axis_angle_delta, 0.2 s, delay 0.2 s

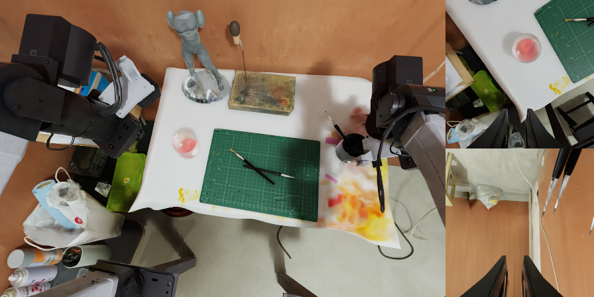R 355 -365 179, 10 -80 -59, 99 13 -1, 16. L 299 207 237, 30 -9 -95, -52 -85 -9, 18. Camera 133 -20 638, 35 12 -93, 15 -99 -8

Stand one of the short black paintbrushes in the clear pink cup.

right position: -0.2 0.1 0.0; rotation: 0.54 -0.36 0.76 1.2; gripper: 1.7
left position: 1.4 -4.1 -4.2; rotation: 0.12 0.20 -0.97 21.8; gripper: 1.7
